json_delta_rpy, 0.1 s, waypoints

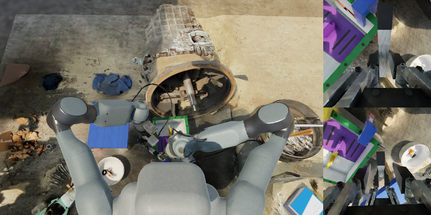R 275 34 301, 8 34 -94, -72 67 18, 40. L 318 98 230, -36 -13 -92, -72 67 19, 16. Camera 7 17 1583, 38 1 -93, 2 -100 -1

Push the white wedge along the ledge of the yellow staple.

{"right": {"position": {"x": 3.9, "y": 11.5, "z": -28.6}, "rotation": {"roll": 0.1, "pitch": 0.6, "yaw": 0.1}}, "left": {"position": {"x": -0.9, "y": -0.6, "z": 0.9}, "rotation": {"roll": -0.2, "pitch": -0.2, "yaw": -0.3}, "grip": 0.00}}
